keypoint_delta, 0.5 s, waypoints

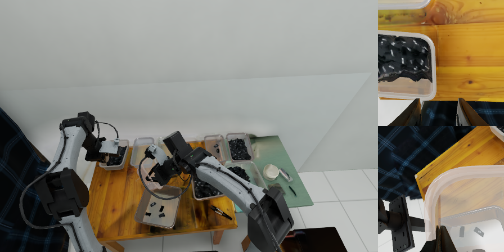R -166 646 342, -82 57 -5, 28 48 83, 2. L -403 727 485, 6 99 11, 5 10 -99, 32. Camera 887, -2 74 68, 100 3 0

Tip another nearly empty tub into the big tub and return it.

R499481438464392525455395515 L500500500501500496500499505
